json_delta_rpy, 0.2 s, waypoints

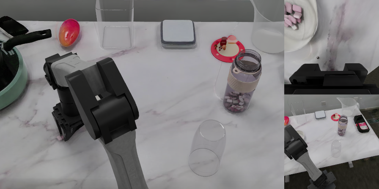R 340 126 13, -2 0 -100, -97 -26 2, 25. Camera -285 103 941, 59 -19 -79, -31 -95 0

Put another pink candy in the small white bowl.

{"arm": {"position": {"x": -0.2, "y": 0.0, "z": -0.4}}}
